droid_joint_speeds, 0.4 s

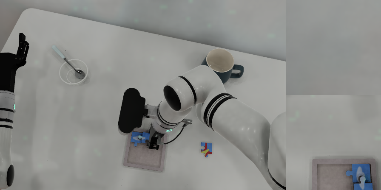R joints 78 116 -153 -30 93 54 -50, 345 5 24, 0 16 -99, 100 5 1, 29. L joints -26 -119 31 -2 31 78 -10, 474 393 193, 97 21 16, 20 -98 6, 62. Camera 119 -14 803, 41 8 -91, 19 -98 0

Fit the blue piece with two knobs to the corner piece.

[-0.01, 0.01, 0.00, 0.03, 0.00, -0.01, -0.02, 0.58, 0.00, 0.00, 0.00, 0.00, 0.00, 0.00, 0.00, 0.00]
